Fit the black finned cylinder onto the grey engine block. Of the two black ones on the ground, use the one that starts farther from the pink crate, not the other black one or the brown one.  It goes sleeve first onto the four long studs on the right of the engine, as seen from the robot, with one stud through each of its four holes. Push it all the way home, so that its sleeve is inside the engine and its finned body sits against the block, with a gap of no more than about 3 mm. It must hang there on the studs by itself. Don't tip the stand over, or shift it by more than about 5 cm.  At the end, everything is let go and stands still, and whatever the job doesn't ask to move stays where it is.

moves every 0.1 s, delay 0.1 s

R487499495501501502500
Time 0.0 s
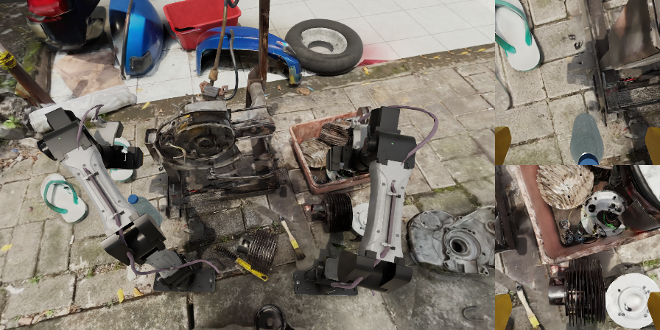C557 R570665356500589545600502496094 L402662357500588547600502498094

R473497491501501504500
R463495484502502507500
R461491479504505508500
R462492476504507509500
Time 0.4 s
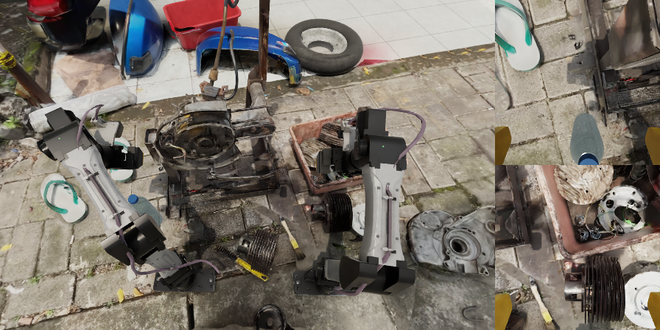C557 R559665353494589545600508499094 L402662357500588547600502498094

R474494482502507507500
R476497481500508507500
R474500479499507508500
R468501474499507509500
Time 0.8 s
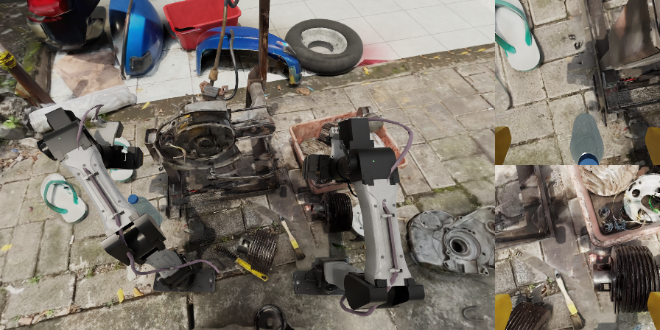C557 R548665346488588545599515497094 L402662357500588547600502498094

R478498479500508507500
R480501479498509508500
R478506478496509508500
R472509474494508509500
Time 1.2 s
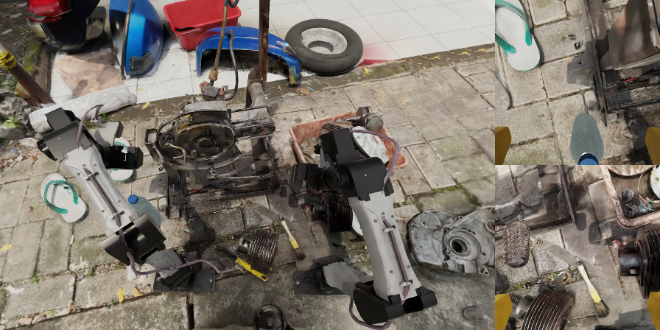C557 R539666339482588543597523494094 L402662357500588547600502498094

R480505480496508507500
R482508481494510505500
R479512480492510503500
R475517477489510503500
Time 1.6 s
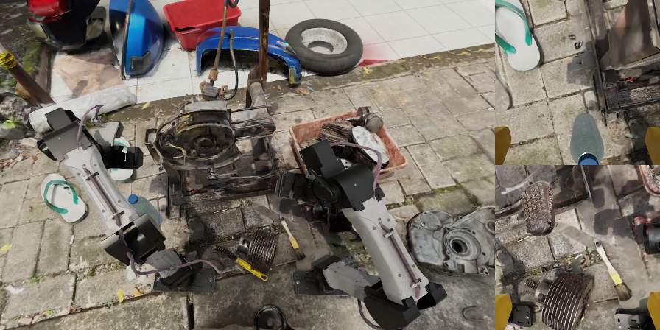C557 R529670331478590536596528490094 L402662357500588547600502498094

R483512485492510502500
R484515486492511500500
R481518484491510497500
R477523480489510496500
